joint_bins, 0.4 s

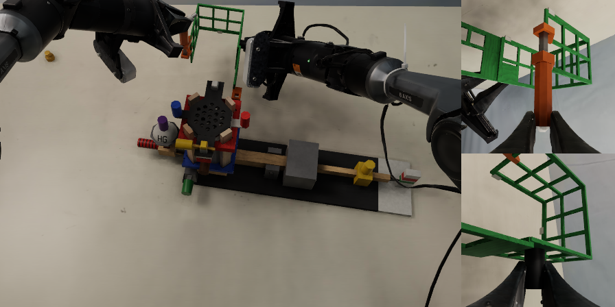R joints 21 123 -78 -64 -22 -5, 509 -28 113, 64 58 -50, 68 -13 72, 14. L joints -8 115 -90 -59 44 -97, 494 94 188, 46 -65 -61, 82 58 1, 13. Camera -4 23 705, 44 -2 -90, -1 -100 1

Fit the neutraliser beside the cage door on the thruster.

128 128 128 130 127 126 0 127 129 127 131 128 126 0
